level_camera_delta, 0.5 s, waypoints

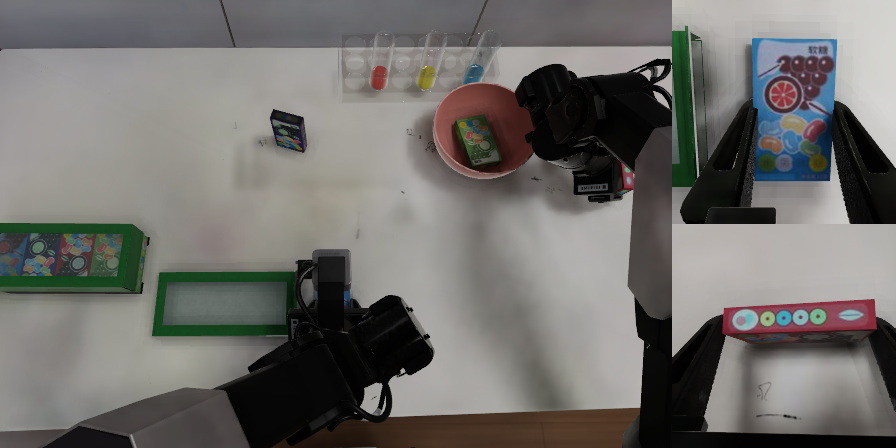R 411 586 279, 78 62 11, -6 25 -97, 86. L -3 604 77, 0 86 52, 100 0 1, 45. Camera 622, 0 95 31, 100 0 0

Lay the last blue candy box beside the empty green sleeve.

R493485493500500500495 L500500500500498500512
